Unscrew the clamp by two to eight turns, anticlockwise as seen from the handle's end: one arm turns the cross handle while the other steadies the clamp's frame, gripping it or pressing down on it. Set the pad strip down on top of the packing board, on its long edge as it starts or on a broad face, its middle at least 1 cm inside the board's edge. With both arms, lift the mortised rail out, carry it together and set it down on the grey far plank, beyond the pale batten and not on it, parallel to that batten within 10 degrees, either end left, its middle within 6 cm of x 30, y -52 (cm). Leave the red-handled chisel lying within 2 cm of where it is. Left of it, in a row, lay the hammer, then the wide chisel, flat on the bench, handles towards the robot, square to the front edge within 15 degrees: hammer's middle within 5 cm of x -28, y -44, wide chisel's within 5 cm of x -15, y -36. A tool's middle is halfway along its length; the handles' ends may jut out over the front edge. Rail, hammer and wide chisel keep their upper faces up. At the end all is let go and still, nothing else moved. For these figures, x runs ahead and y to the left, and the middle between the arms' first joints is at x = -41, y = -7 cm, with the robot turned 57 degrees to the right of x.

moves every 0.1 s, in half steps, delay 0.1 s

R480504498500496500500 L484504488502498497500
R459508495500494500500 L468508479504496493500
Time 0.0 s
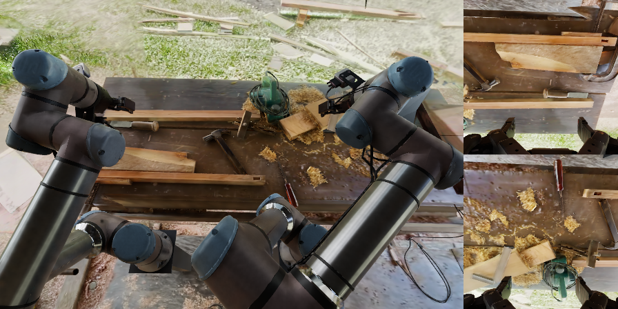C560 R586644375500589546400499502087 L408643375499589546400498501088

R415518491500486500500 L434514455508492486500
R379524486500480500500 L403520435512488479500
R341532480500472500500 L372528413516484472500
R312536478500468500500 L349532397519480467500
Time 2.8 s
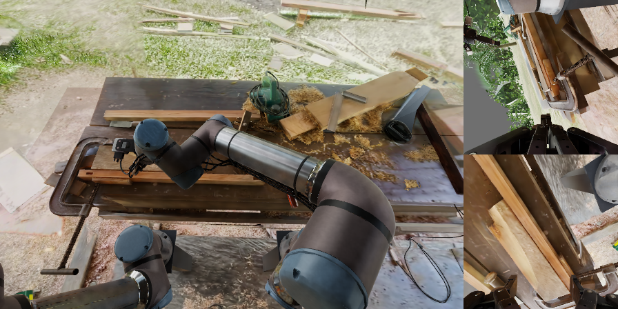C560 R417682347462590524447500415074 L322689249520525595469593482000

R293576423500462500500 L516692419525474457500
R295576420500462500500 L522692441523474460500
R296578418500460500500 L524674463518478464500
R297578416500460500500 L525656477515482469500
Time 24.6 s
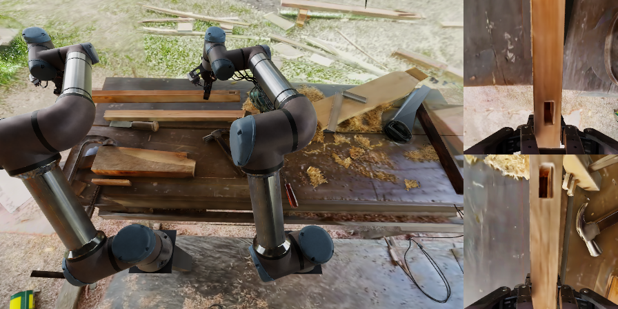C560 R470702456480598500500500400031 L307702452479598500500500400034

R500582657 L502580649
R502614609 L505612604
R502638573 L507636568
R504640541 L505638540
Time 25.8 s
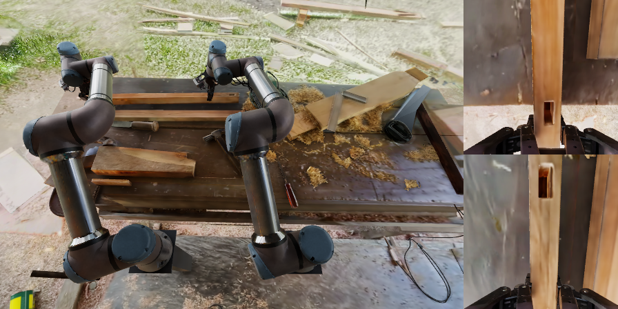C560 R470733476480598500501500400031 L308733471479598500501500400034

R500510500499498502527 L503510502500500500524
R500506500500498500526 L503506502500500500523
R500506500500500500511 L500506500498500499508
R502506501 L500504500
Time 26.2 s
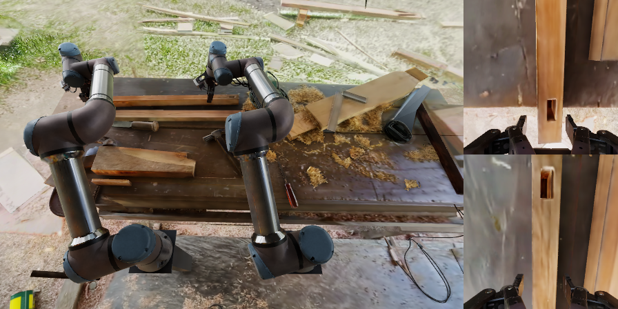C560 R470734476479598499501500400058 L308734471479598500501500400058

R502506501
R500504500
hold
hold
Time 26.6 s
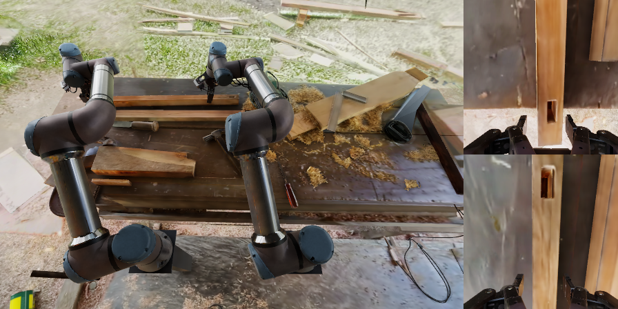C560 R470734476479598500501500400058 L308734471480598499501499400058

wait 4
R500488500 L500480500
R500478500 L500458500
R500458500 L504418493
R500438500 L506382485
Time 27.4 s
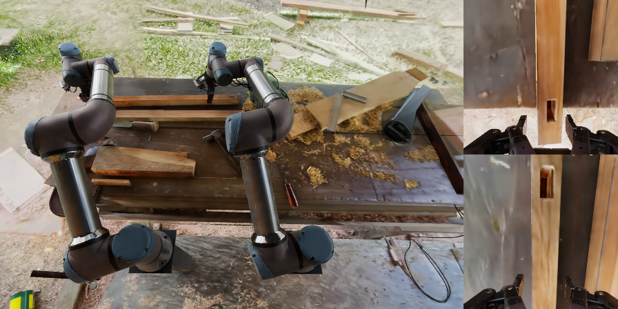C560 R470734476479598499501499400058 L308732471480598499501499400058

R501414494 L521374455503500499481
R502402488 L535384423502500497481
R507404472502508501505 L556416378501502494481
R509410459502516501505 L573446344500502493490
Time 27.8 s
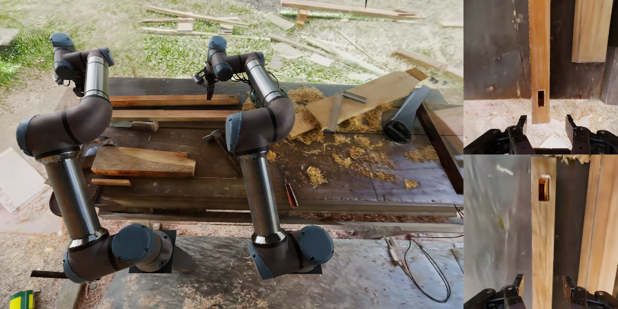C560 R470724475479598499501499400058 L311718465481598499501499400048

R516432436502530501505 L584468317500502491491
R519450419500542500505 L591484301500502491500
R525470397500552500500 L596492292500502491500
R526484381500560500500 L598496289501502489500
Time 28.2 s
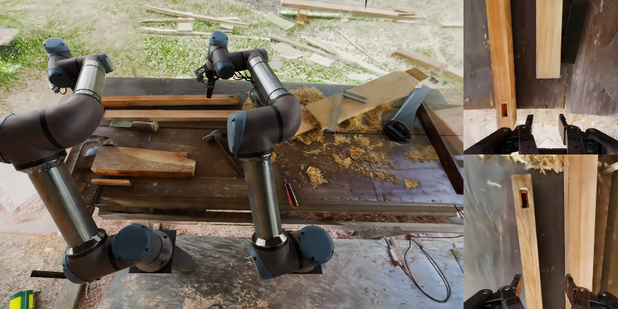C560 R472717467479598502487499401063 L321715444484599499500499400038

R529496369500564500500 L599498287501504489500
R530502363502566501500 L599500287501504489500
R532506359502566501500 L597500286501504489500
R533508358502566501500 L597500286500502491500
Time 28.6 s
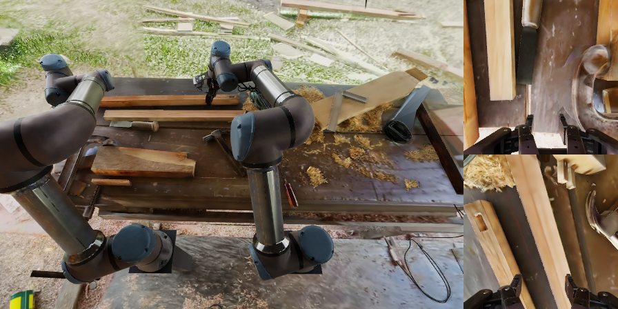C560 R476717452481598507461499408063 L333714418489599500499500400038

R532510359502566501500 L596502288499502490500
R532510359500564500500 L596502288499502490500
R530510367500562500500 L598504289500502488500
R529510373500558500500 L598506289501502489500
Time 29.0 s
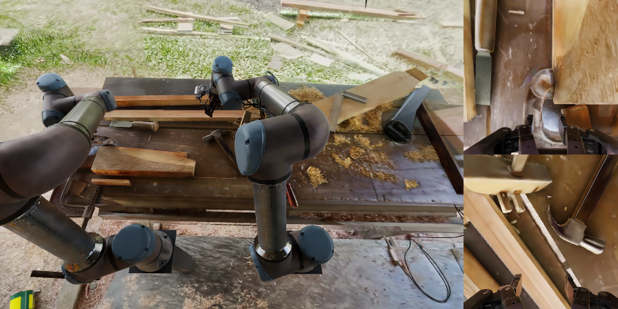C560 R480719435484598512438499422063 L344714392493600499498499400038

R525510388500552500500 L594510296501502489500
R524508398502546501500 L590514303500502491500
R521506415502540501500 L580516327500502491500
R517506429503534499500 L571518347500502493500
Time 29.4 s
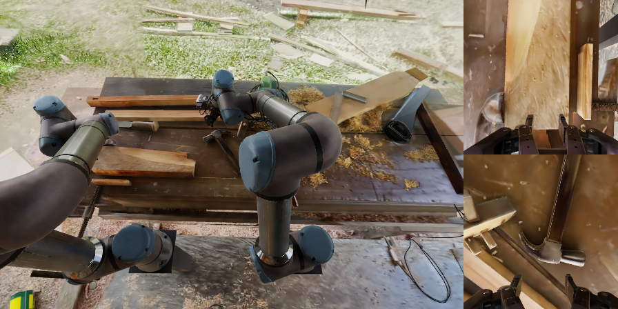C560 R483720421487598516422499437063 L355715368497600500497499400038

R513504445503526499500 L554516381501502494500
R509502457500520500500 L542514406
R504500472500512500500 L528510440
R503498483500508500500 L516506463
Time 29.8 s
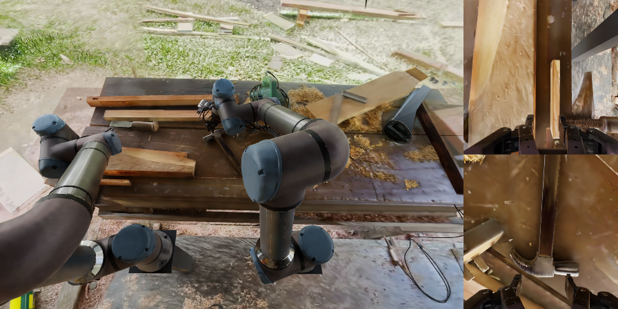C560 R485721415489598517416500446063 L362717354500600500497500400038

R500498491 L509502480
R500496496 L506502490
R499496497 L503500495
R498496499
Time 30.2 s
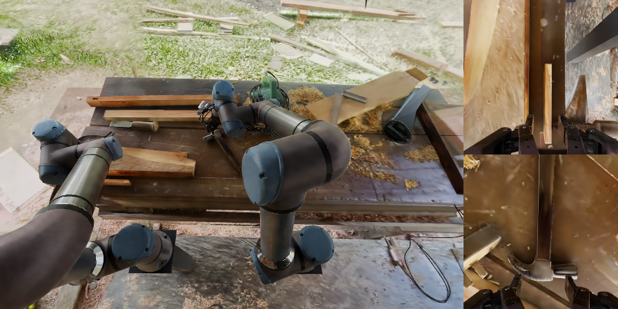C560 R485721414489598517415500448063 L363717352500600500496500400038

hold
hold
hold
hold
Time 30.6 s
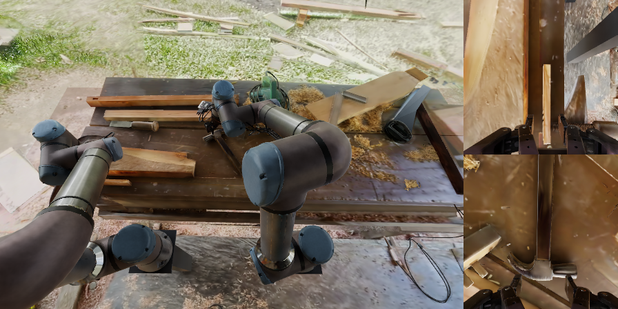C560 R485721414489598518415500448063 L363717352500600500496500400038

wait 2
R504514493493500496500
R508528486488500493500
R514552476476500486500 L505518499
R519572467468500479500 L512536495
R516580468470500480500 L518560492
R514582471473500482500 L522580490
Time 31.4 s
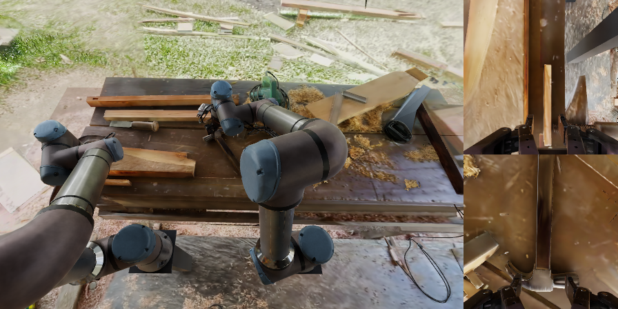C560 R486727411495600508415500447063 L364720352500600500496500400038

R510578478481500489500 L519588490
R509576484488500493500 L517590491
R506564490493500496500 L511578493
R503556495 L507566495
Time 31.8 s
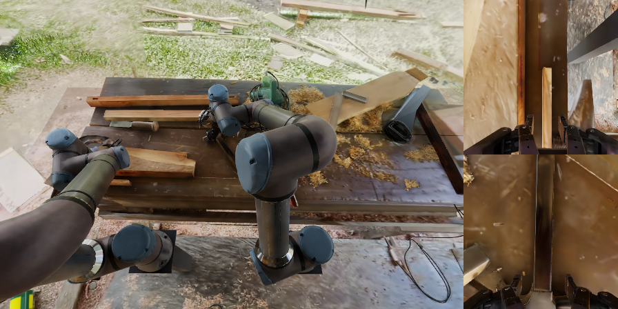C560 R487736408500600501415500447063 L366730351500600500496500400038

R502538497 L505544496
R501526498 L502528497
R501514498 L501514498
R501506498 L501506498
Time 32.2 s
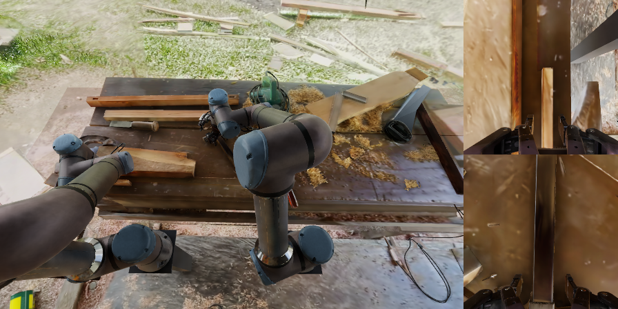C560 R488740408500600500415500447063 L366735351500600500496500400038

R501502498500500500460 L501500498500498500461
R501498498500500500460 L501496498500498500461
R501498498500500500460 L501496498500500500461
L501496498
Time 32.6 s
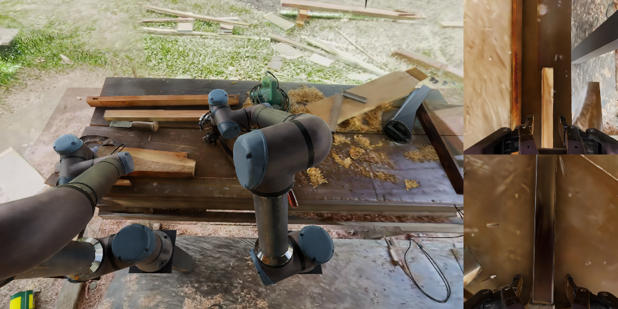C560 R488740408500600500415500447054 L366735351500600500497500400029

R500498500500500500460 L501498498500500500471
R501500498500500500461 L501498498500500500484
R501500498500500500470 L500498500500500500484
R501500498500500500470 L498498499500500500484
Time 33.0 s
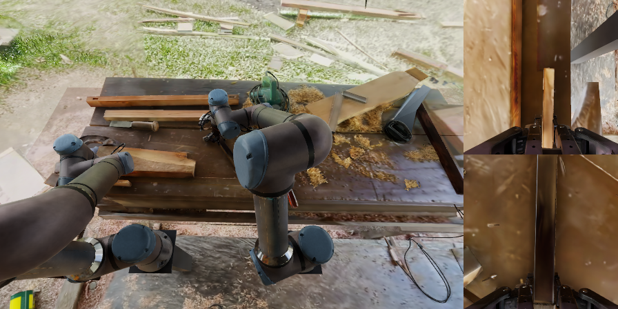C560 R488740408500600500415500447030 L367735351500600500497500400016

R501480498500500500470 L498478499
R498460499 L500458500
R498432483500514500490 L500422500
R498410471500528500490 L500392500
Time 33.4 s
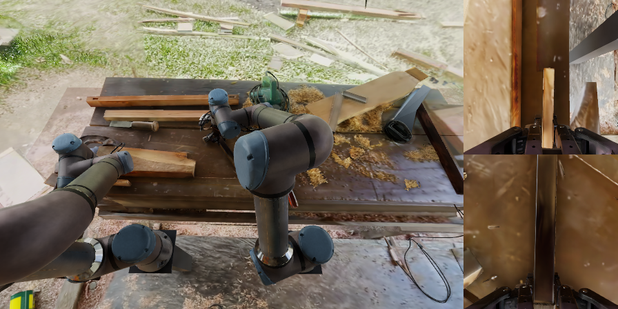C560 R488737407500600500415500448030 L367732350500600500497500400016

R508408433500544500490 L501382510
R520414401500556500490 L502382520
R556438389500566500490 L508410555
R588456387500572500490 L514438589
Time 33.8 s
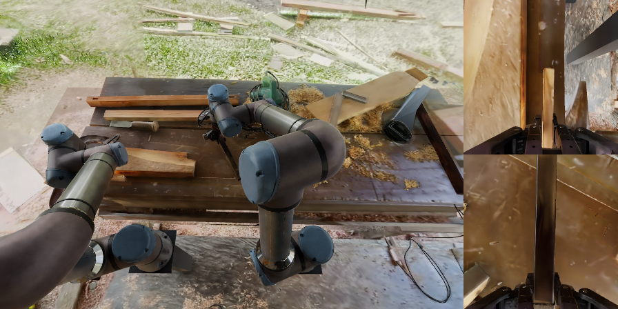C560 R490726399500600500406500465030 L367718352500600500497500400016

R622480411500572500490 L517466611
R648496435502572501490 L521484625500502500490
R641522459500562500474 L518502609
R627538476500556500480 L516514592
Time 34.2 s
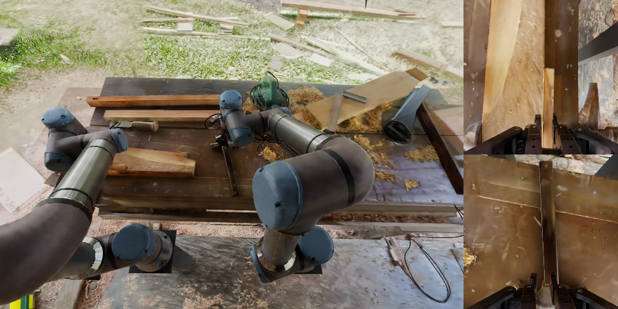C560 R504724389500600500400500494005 L369714365500600500496500400016

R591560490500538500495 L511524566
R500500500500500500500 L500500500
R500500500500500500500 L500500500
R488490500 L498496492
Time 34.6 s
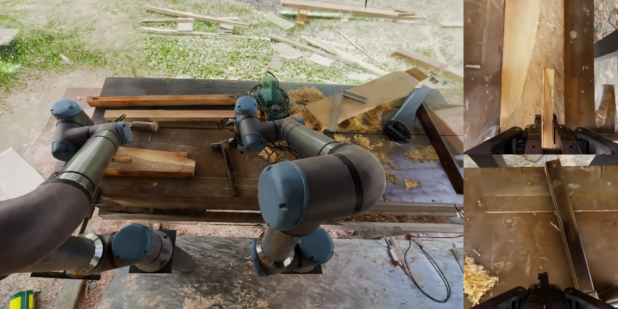C560 R512728387500600500400500506000 L370715371500600500496500400016

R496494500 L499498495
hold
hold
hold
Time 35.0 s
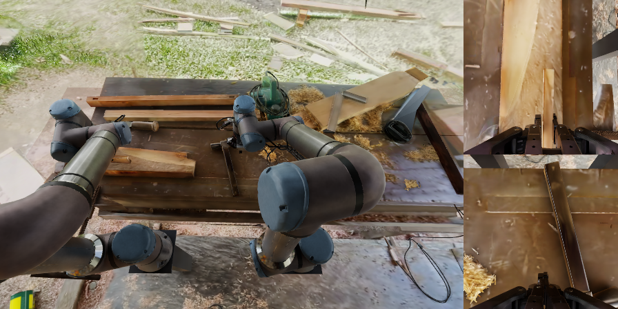C560 R512727387500600500400500505000 L370715370500600500496500400016

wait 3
R489496507504496500540 L502498508
R480494511506492501540 L503496518
R459488523513482501540 L503504523
R442486533520476502540 L504512525
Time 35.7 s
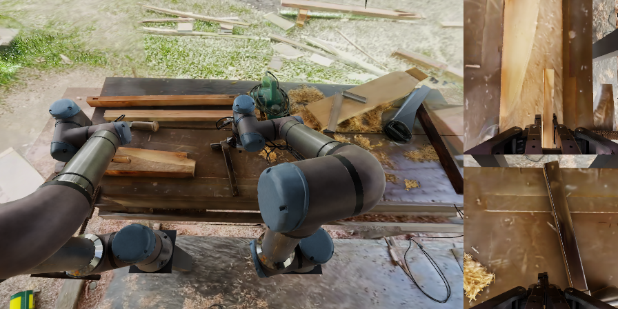C560 R510726388500600502400500503008 L370715371500600500496500400016

R429484540524470502540 L504522521
R420482544527466501539 L502528517
R423482541527468501524 L503530511
R430482538524470502523 L501532505
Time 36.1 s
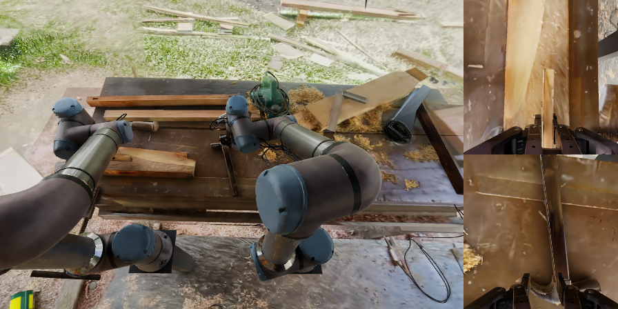C560 R502724393498599511400499490044 L370717374500600500496500400016

R444486530520476502519 L501526503498500499523
R455490523515482502508 L502518501498500499523
R470494515509488500500 L502510501498500499523
R481498510507492500500 L502506501500500500523
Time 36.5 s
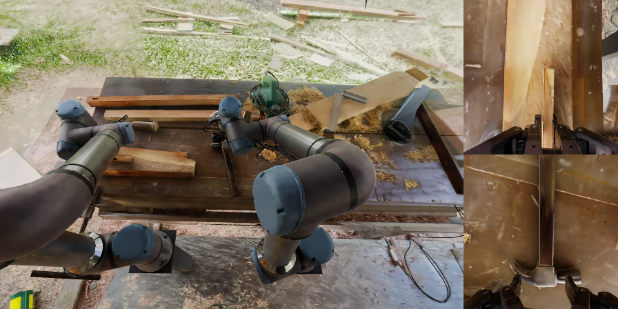C560 R495722396496598519402500481063 L370720374500600500496500400019

R490500506 L502502501500500500519
R496500502
R497502501
hold
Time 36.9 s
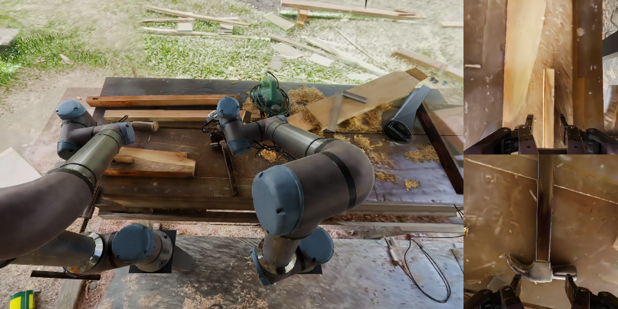C560 R494722397496598521402500479063 L370720374500600500496500400039

hold
hold
hold
hold
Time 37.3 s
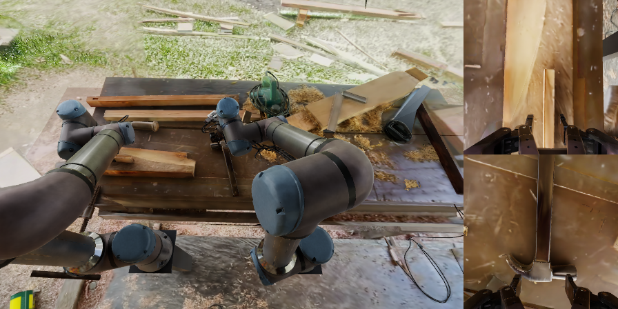C560 R494722397496598521402500479063 L370720374500600500496500400039

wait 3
R502510492491500500500 L498482499
R504524484483500497500 L498462499
R507544472471500495500 L501442514499500502514
R507562463463500493500 L502426529501500503514
R507570463465502494500 L507442564500502507514
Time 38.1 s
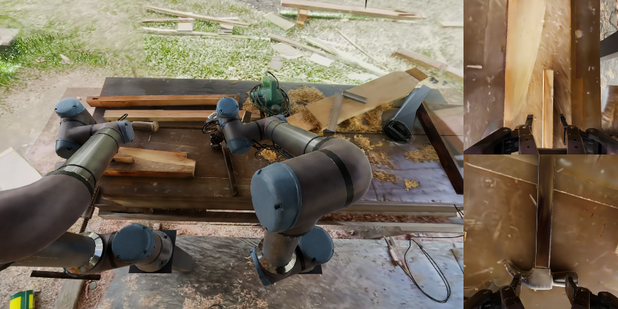C560 R494726395497599513402500479063 L370716375500600499496499400039

R505572466471502495500 L513462595501504510514
R505570475480500495500 L519488635503506515505
R503568483488500498500 L522510667502508517500
R501558489494500499500 L527522691502510520500
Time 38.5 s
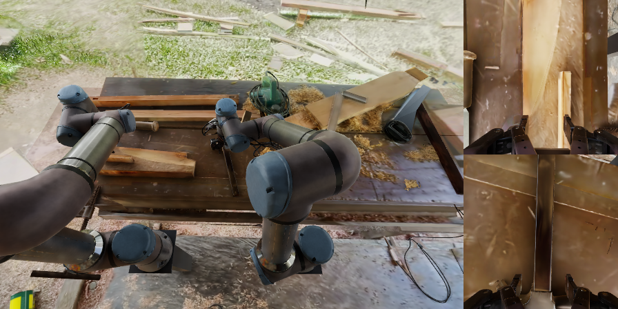C560 R495735391500600501402500479063 L372712387495600500494499400053

R501548494 L528528705502510520500
R500532496 L528530700502510520500
R501520498 L527528695502510520500
R500508500 L524526671503508518500
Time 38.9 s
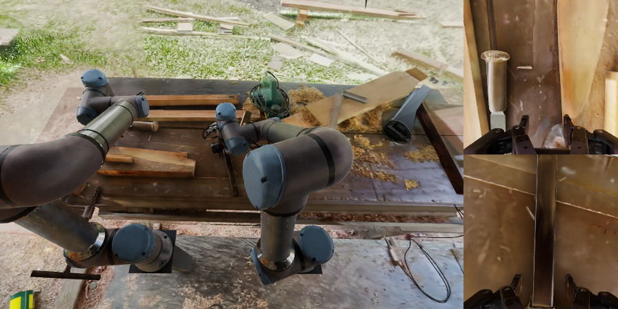C560 R495740390500600500402500479063 L375715411487599501490499401052

L522522651503506515500
R499498502500500500460 L518516618502506513500
R499496502500500500460 L515512591501504510500
R499496502500500500460 L510508559501502505500
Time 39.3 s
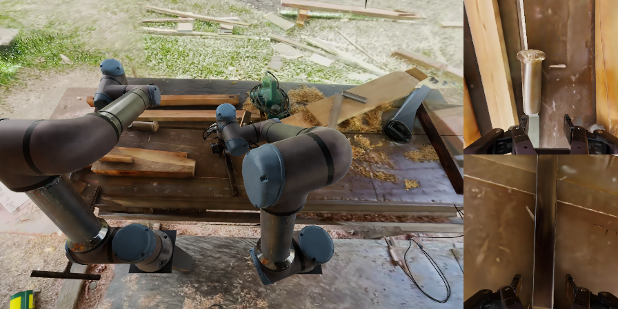C560 R495740390500600500402500479063 L377718428481598502487500401052

R500496500 L505504535
R500496500500500500460 L502502520
R499496502500500500461 L501500510
R499496502500500500471 L501500505
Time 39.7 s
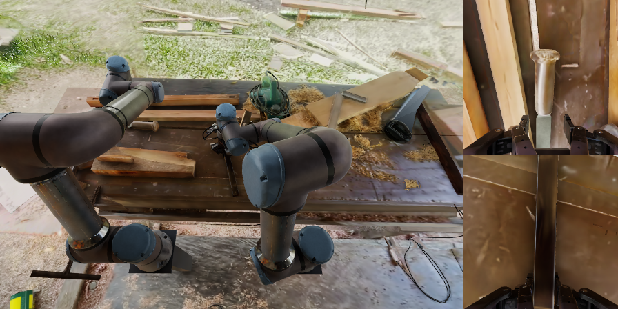C560 R496740390500600500402500479030 L378718432480598503487500401052

R499496502500500500470
R499496502502500501470
R499496502
hold
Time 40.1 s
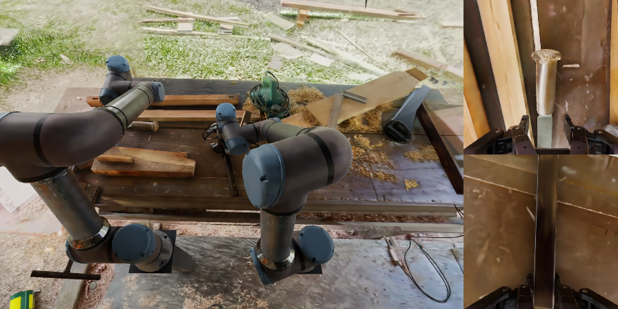C560 R495740390500600500402500479030 L378718432480598503487500401052

hold
hold
hold
hold
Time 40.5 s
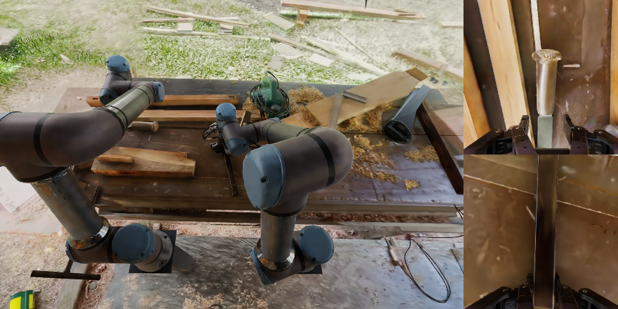C560 R495740390500600500402500479030 L378718432480598503487500401052

hold
R500480500 L506516497498500492500
R502460501498502499490 L516530496497500485500
R512440500498514499490 L527556493495500472500
R519424499500524500490 L535576490495500460500
R557434493500536500490 L533584491495500465500
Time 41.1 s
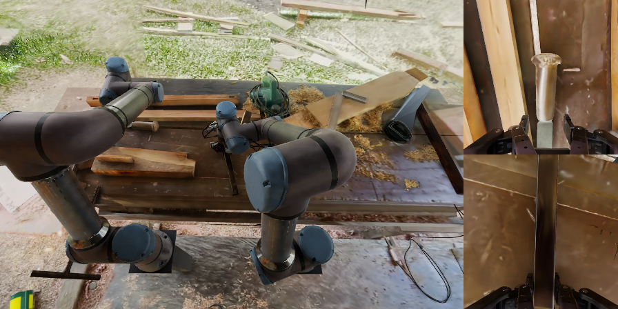C560 R496735390500600500402500482030 L380722432487599501487500401052

R589448489500544500490 L530586492496500470500
R610472485500546500490 L520584493498500480500
R621492482500546500490 L515580495497500489500
R600520486500536500490 L509570496499500495500
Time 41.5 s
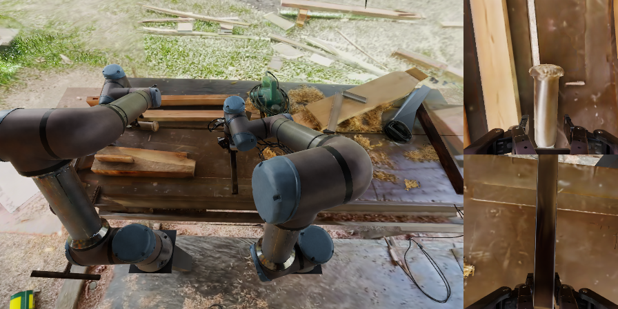C560 R507729389500600500400500499030 L384733431499600500487500401052

R577542491500526500490 L504558498
R549552496500516500490 L501540498
R528556500500508500490 L501526498
R514552499 L501512498
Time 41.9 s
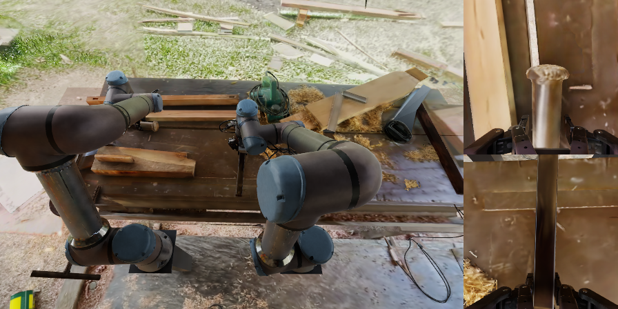C560 R515734388500600500400500510030 L384739431500600499487499401052

R507546500 L501506498
R503532499498502499526 L501500498500500500460
R503522499498502499526 L500498500500500500460
R500512500498500499526 L500496500500500500460
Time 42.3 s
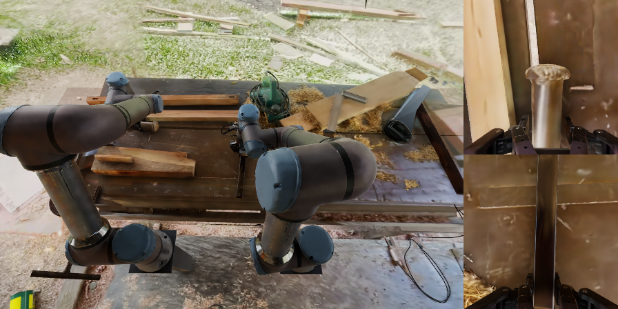C560 R516738388500600500401500511030 L384739431500600499487499401052

R500508500500500500526
R500504500500500500526 L500496500500500500460
R501504498500500500511 L500498500500500500460
R501504498 L500498500500500500460
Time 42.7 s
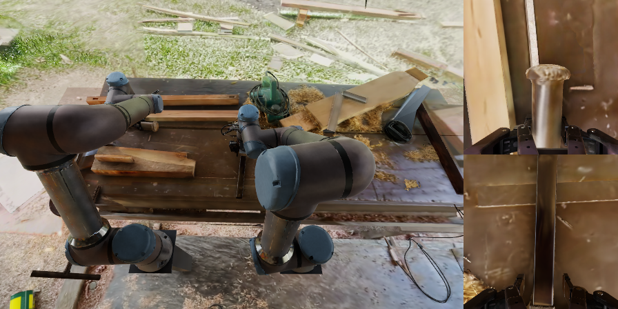C560 R516739388500600501401500511056 L384739430500600499487499401041

L500498500500500500460
hold
hold
hold
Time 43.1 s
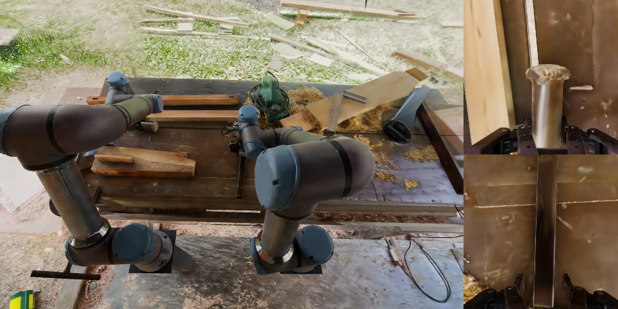C560 R516739388500600500401500511056 L384739430500600499487499401041

hold
R500482500 L499480495
R500464500 L497462489
R505426499 L497428485501506498490
R509392500 L497402482500512500490
R528362495504498500500 L506394481500524500490
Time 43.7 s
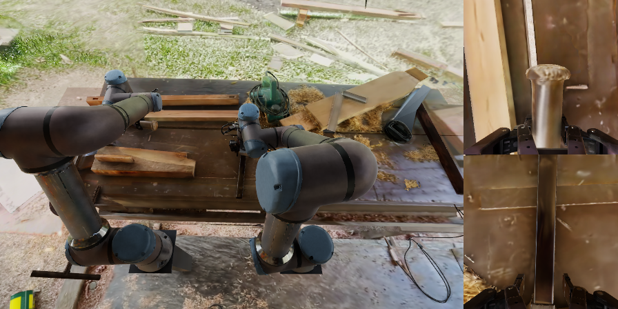C560 R516734388500600500401500511056 L384734429500600499486499401041

R549340491512494500500 L519392479500534500490
R581336484522490499500 L556414463500544500490
R607340478532484500500 L592436449500550500490
R629352472538482499500 L629462428500558500490
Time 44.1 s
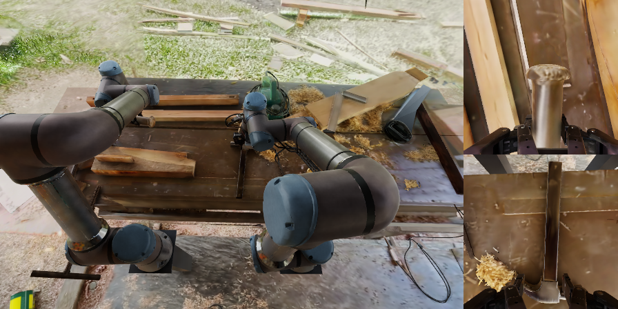C560 R523715387500600506400499508056 L388721426500600500471500404041

R645364468542480499500 L656482412500562500490
R643380467542480499500 L671492402500566500490
R640390469540480498500 L681498396500570500490
R622406473535482499500 L683502390500572500490
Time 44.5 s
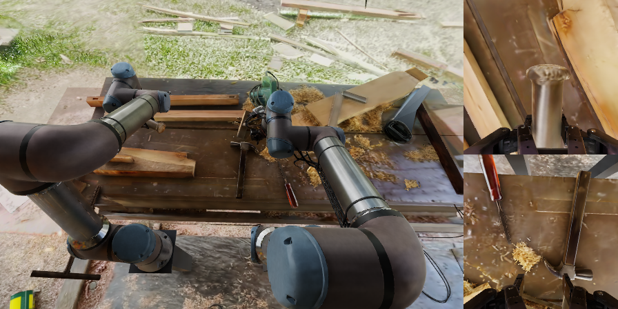C560 R541699383499597523400499500056 L407718416500600500447500415041

R608418476531484499500 L685506387500572500490
R583438480523488500500 L683508381500572500490
R565452484519490499500 L681510378500570500490
R541470489512494500500 L678512374500570500490
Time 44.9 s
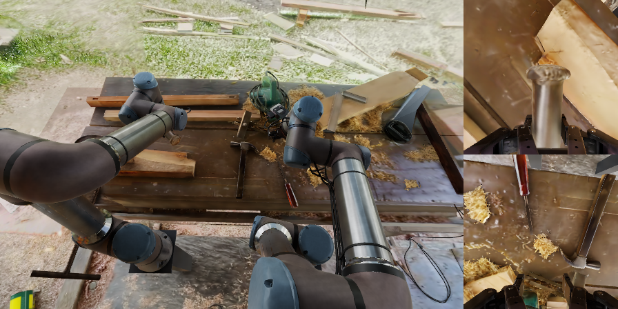C560 R553690381497594534400500493056 L430719402500600500424500435041

R523482492507496500500 L676512370500570500490
R512490495 L673514366500570500490
R504494498 L670514364500568500490
L667516365500568500490
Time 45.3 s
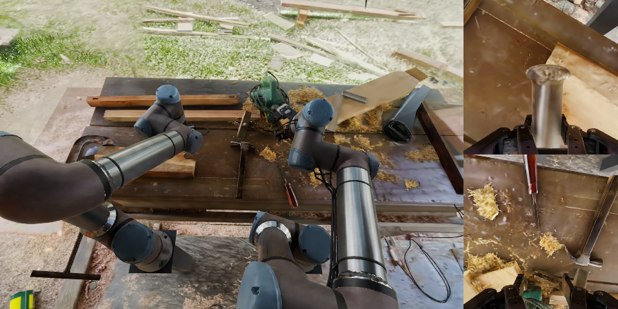C560 R556688380497593537400500492056 L451720387500600500409500459041

L662516367500566500490
L646520378500560500490
L633524389500556500490
L603536412500544500490
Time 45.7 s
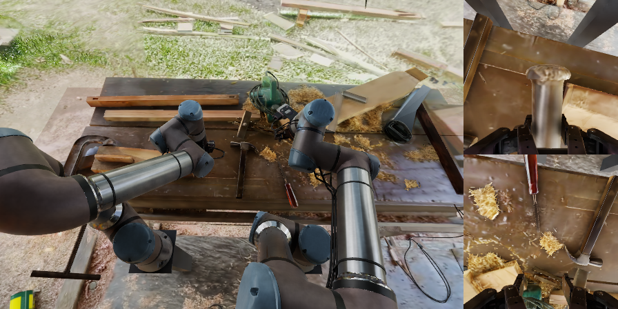C560 R556688380497593537400500492056 L471722372500600500401500485041

L582546429500536500490
L555566453500524500490
L534582469499514502490
L517582482499508502490
